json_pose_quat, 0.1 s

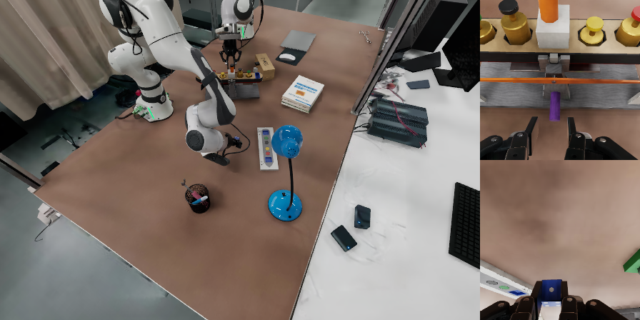R 505 -560 60, 2 70 -71, -100 -1 -4, 24. L 213 -82 106, 30 -50 -81, -86 -52 0, 36. Camera 856 -1152 849, -28 52 -81, 88 47 -1
{"right": {"position": [0.505, -0.560, 0.060], "rotation": [0.280, -0.661, 0.647, 0.257], "gripper": 0.024}, "left": {"position": [0.213, -0.082, 0.106], "rotation": [0.151, 0.829, -0.467, 0.267], "gripper": 0.036}}

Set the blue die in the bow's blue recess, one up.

{"right": {"position": [0.494, -0.560, 0.068], "rotation": [0.267, -0.659, 0.649, 0.272], "gripper": 0.000}}
